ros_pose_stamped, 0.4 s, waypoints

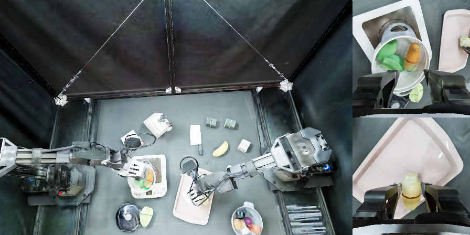R -84 -86 37, 1 -1 -100, 44 -90 1, 34. L -16 153 120, -14 -38 -91, -31 -86 41, 40. Camera -175 1 1009, 42 -1 -91, -6 -100 -2
right_pose: {position: {x: -0.0844, y: -0.0863, z: 0.0371}, orientation: {x: 0.974, y: 0.226, z: 0.002, w: 0.003}}
right_gripper: {position: 0.0340}
left_pose: {position: {x: -0.0163, y: 0.1531, z: 0.1197}, orientation: {x: 0.963, y: -0.171, z: -0.037, w: 0.205}}
left_gripper: {position: 0.0399}

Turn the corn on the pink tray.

right_pose: {position: {x: -0.0818, y: -0.0853, z: 0.0425}, orientation: {x: 0.998, y: 0.065, z: 0.003, w: -0.002}}
right_gripper: {position: 0.0284}
left_pose: {position: {x: -0.0163, y: 0.1530, z: 0.1196}, orientation: {x: 0.963, y: -0.171, z: -0.037, w: 0.205}}
left_gripper: {position: 0.0396}
